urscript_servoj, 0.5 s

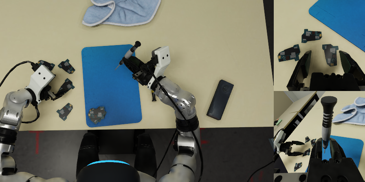R joints -48 -29 -1 -6 75 57 -8, 380 -40 166, 69 67 -28, 51 -72 -48, 14. L joints -40 72 -30 8 -47 29 -40, 333 191 36, 48 -54 -69, -73 -69 3, 60. Camera 154 -1 855, 18 -9 -98, -2 -100 9
servoj([-0.8303, -0.5058, -0.0171, -0.0966, 1.3147, 0.9984, -0.1314]) # right
rq_move(212) # right
servoj([-0.6928, 1.2554, -0.5272, 0.1477, -0.8199, 0.5038, -0.7006]) # left
rq_move(67) # left

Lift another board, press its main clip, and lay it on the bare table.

rq_move(255) # right
servoj([-0.6248, 1.3228, -0.5394, -0.1063, -0.8137, 0.4129, -0.7702]) # left
rq_move(98) # left
